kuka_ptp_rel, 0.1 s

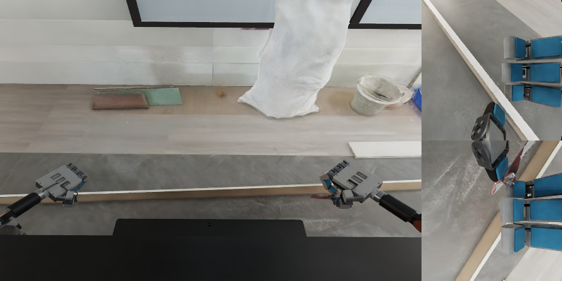R joints 138 -33 -26 62 -112 -48 2, 439 -510 143, -13 -21 -97, -99 5 13, 0, tips -97 -74 130, -85 -90 120, -50 -87 90, -26 -102 85. L joints -88 -75 -142 36 -88 -70 -26, 465 619 66, -11 49 -86, 99 5 -10, 4, tips -100 72 131, -84 91 117, -53 96 103, -27 110 94. Torso joints 14. Base. Camera 131 -2 953, 59 0 -81, 0 -100 0

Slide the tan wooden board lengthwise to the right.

R: PTP_REL {A1 -4.74, A2 1.01, A3 3.01, A4 2.22, A5 6.23, A6 -1.42, A7 -7.87}
L: GRIP(3.4)
